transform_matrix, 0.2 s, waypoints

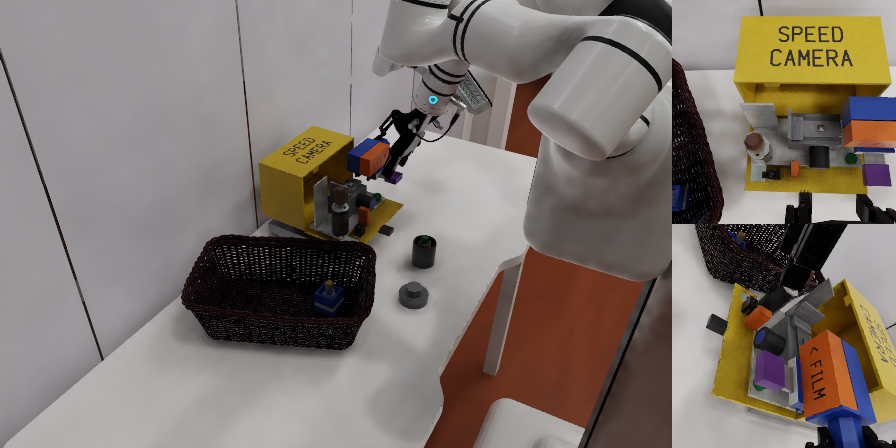R 429 -214 144, 56 63 -54, 71 -3 70, 28. L 340 -85 187, 37 -1 -93, -3 -100 0, 45. Camera -50 783 731, 42 -70 -58, -86 -51 0
right matrix: -0.424 0.713 0.559 0.429 0.779 -0.028 0.626 -0.214 0.462 0.701 -0.544 0.144; gripper: 0.028
left matrix: 0.928 -0.028 0.370 0.340 -0.025 -1.000 -0.011 -0.085 0.371 0.000 -0.929 0.187; gripper: 0.045

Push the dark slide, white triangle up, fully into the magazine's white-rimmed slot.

right matrix: -0.419 0.717 0.557 0.428 0.780 -0.031 0.625 -0.209 0.465 0.696 -0.546 0.145; gripper: 0.000
left matrix: 0.930 -0.027 0.367 0.339 -0.027 -1.000 -0.005 -0.085 0.367 -0.005 -0.930 0.185; gripper: 0.044
